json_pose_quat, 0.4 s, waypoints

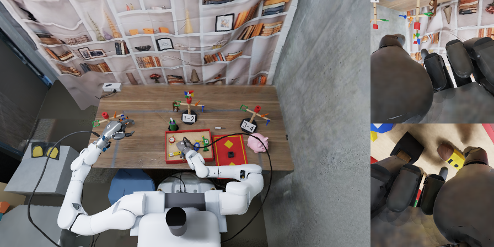R 390 27 64, 0 1 -100, -98 -18 -1, 39, tips -40 -140 234, -38 -188 234, -9 -140 134, 11 -142 126, 27 -153 114. L 449 300 327, 26 -77 -59, 92 2 39, 36, tips -41 147 228, -41 192 229, -13 148 138, 9 151 137, 24 157 120. Camera -110 -33 1416, 47 2 -88, 0 -100 -2
{"right": {"position": [0.390, 0.027, 0.064], "rotation": [0.003, -0.768, 0.640, 0.000], "gripper": 0.039, "thumb": [-0.040, -0.140, 0.234], "index": [-0.038, -0.188, 0.234], "middle": [-0.009, -0.140, 0.134], "ring": [0.011, -0.142, 0.126], "little": [0.027, -0.153, 0.114]}, "left": {"position": [0.449, 0.300, 0.327], "rotation": [0.424, 0.681, 0.573, -0.167], "gripper": 0.036, "thumb": [-0.041, 0.147, 0.228], "index": [-0.041, 0.192, 0.229], "middle": [-0.013, 0.148, 0.138], "ring": [0.009, 0.151, 0.137], "little": [0.024, 0.157, 0.120]}}

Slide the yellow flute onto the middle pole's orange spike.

{"right": {"position": [0.391, 0.027, 0.054], "rotation": [0.004, -0.768, 0.641, 0.001], "thumb": [-0.039, -0.141, 0.234]}, "left": {"rotation": [0.423, 0.682, 0.573, -0.167]}}
